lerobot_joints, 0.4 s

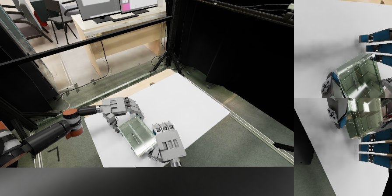R joints 90 -108 25 52 -114 -60 -64, 371 -42 29, 14 10 -99, -93 35 -9, 61, tips -98 -54 143, -118 -139 144, -84 -145 139, -57 -160 136. L joints -123 -76 -39 49 -139 -49 -66, 493 132 33, -6 -1 -100, 72 -70 -4, 102, tips -100 31 148, -141 180 139, -103 182 142, -54 161 136. Torso joints 453. Base. Head 0 50. Camera 129 -1 701, 64 1 -77, 0 -100 -1
{"right_j1.pos": 90.3, "right_j2.pos": -108.4, "right_j3.pos": 24.6, "right_j4.pos": 52.4, "right_j5.pos": -114.4, "right_j6.pos": -59.9, "right_j7.pos": -64.4, "right_grip.pos": 43, "right_thumb_x.pos": -98.3, "right_thumb_y.pos": -54.3, "right_thumb_z.pos": 142.5, "right_index_x.pos": -118.1, "right_index_y.pos": -138.7, "right_index_z.pos": 144.2, "right_middle_x.pos": -84.1, "right_middle_y.pos": -144.7, "right_middle_z.pos": 138.8, "right_ring_x.pos": -57.0, "right_ring_y.pos": -160.3, "right_ring_z.pos": 135.7, "left_j1.pos": -122.8, "left_j2.pos": -76.4, "left_j3.pos": -38.6, "left_j4.pos": 49.4, "left_j5.pos": -138.8, "left_j6.pos": -48.8, "left_j7.pos": -66.2, "left_grip.pos": 70, "left_thumb_x.pos": -99.8, "left_thumb_y.pos": 31.4, "left_thumb_z.pos": 147.9, "left_index_x.pos": -140.9, "left_index_y.pos": 180.4, "left_index_z.pos": 139.5, "left_middle_x.pos": -102.6, "left_middle_y.pos": 181.8, "left_middle_z.pos": 141.6, "left_ring_x.pos": -54.0, "left_ring_y.pos": 161.3, "left_ring_z.pos": 135.5, "t1.pos": 452.7, "forward.pos": 0.0, "left.pos": 0.0, "turn_left.pos": 0.0, "pan.pos": 0.0, "tilt.pos": 50.1}

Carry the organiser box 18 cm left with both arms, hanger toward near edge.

{"right_j1.pos": 90.7, "right_j2.pos": -108.3, "right_j3.pos": 24.1, "right_j4.pos": 51.4, "right_j5.pos": -114.4, "right_j6.pos": -60.5, "right_j7.pos": -63.5, "right_grip.pos": 42, "right_thumb_x.pos": -98.1, "right_thumb_y.pos": -53.7, "right_thumb_z.pos": 142.8, "right_index_x.pos": -118.4, "right_index_y.pos": -139.0, "right_index_z.pos": 144.2, "right_middle_x.pos": -83.9, "right_middle_y.pos": -144.3, "right_middle_z.pos": 138.8, "right_ring_x.pos": -56.7, "right_ring_y.pos": -159.9, "right_ring_z.pos": 135.5, "left_j1.pos": -122.6, "left_j2.pos": -76.8, "left_j3.pos": -38.8, "left_j4.pos": 48.3, "left_j5.pos": -138.9, "left_j6.pos": -49.4, "left_j7.pos": -65.5, "left_grip.pos": 65, "left_thumb_x.pos": -100.2, "left_thumb_y.pos": 31.9, "left_thumb_z.pos": 147.8, "left_index_x.pos": -140.8, "left_index_y.pos": 180.3, "left_index_z.pos": 139.5, "left_middle_x.pos": -102.3, "left_middle_y.pos": 181.4, "left_middle_z.pos": 141.6, "left_ring_x.pos": -53.8, "left_ring_y.pos": 160.8, "left_ring_z.pos": 135.4, "t1.pos": 452.7, "forward.pos": 0.0, "left.pos": 0.0, "turn_left.pos": 0.0, "pan.pos": 0.0, "tilt.pos": 50.1}
